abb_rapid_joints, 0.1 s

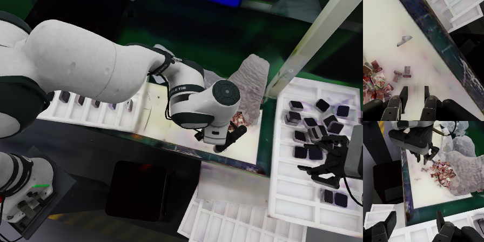R joints -33 18 27 -115 33 114 -125, 550 -315 204, -11 63 -77, 98 18 0, 66. L joints -25 41 -17 -101 17 139 55, 503 -38 28, 0 0 -100, -96 29 0, 30. Camera 245 -95 853, 27 20 -94, 58 -81 0
T_ROB_R: MoveAbsJ [-33.4,17.9,27.2,-115.1,32.9,114.2,-125.4], vmax, fine, tool0;
T_ROB_R: g_MoveTo 66.0;
T_ROB_L: MoveAbsJ [-24.9,41.0,-16.6,-100.9,17.3,139.1,55.2], vmax, fine, tool0;
T_ROB_L: g_MoveTo 29.7;

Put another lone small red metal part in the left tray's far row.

T_ROB_R: g_MoveTo 66.5;
T_ROB_L: MoveAbsJ [-24.9,41.7,-16.6,-100.9,17.4,139.5,55.3], vmax, fine, tool0;
T_ROB_L: g_MoveTo 30.0;
